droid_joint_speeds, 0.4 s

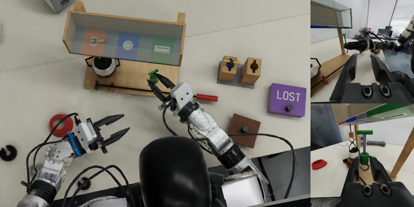R joints -18 -20 24 -17 26 9 2, 325 -6 118, 81 58 -1, 58 -81 -2, 20. L joints -4 75 -25 -15 -63 -29 -45, 214 89 149, 31 -95 0, -95 -31 1, 29. Camera -5 42 1085, 27 -4 -96, -16 -99 0

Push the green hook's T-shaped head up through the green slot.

[-0.08, 0.37, 0.04, 0.11, -0.34, 0.11, -0.65, 1.00, 0.00, 0.00, 0.00, 0.00, 0.00, 0.00, 0.00, 0.63]
